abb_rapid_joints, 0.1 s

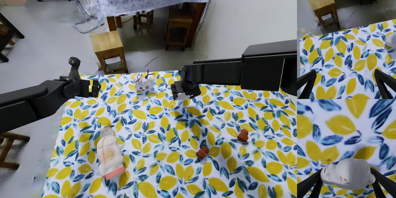R joints -65 22 109 -71 -109 -39 49, 558 -142 55, -10 2 -99, 13 -99 -3, 80. L joints 37 -57 -72 107 71 41 -24, 552 288 161, 66 -9 -74, -14 -99 0, 99. Torso joints 29. Base. Camera 217 26 622, 50 0 -86, 1 -100 0
T_ROB_R: MoveAbsJ [-65.5,22.0,108.8,-71.0,-109.1,-38.6,49.4], vmax, fine, tool0;
T_ROB_R: g_MoveTo 79.6;
T_ROB_L: MoveAbsJ [37.4,-57.1,-72.4,107.2,70.8,40.6,-24.4], vmax, fine, tool0;
T_ROB_L: g_MoveTo 99.0;
Set_torso [28.7];
Set_base [0.0,0.0,0.0];

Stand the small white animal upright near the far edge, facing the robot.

T_ROB_R: MoveAbsJ [-65.0,25.6,107.8,-73.3,-106.4,-38.0,42.2], vmax, fine, tool0;
T_ROB_R: g_MoveTo 38.4;
T_ROB_L: g_MoveTo 99.7;
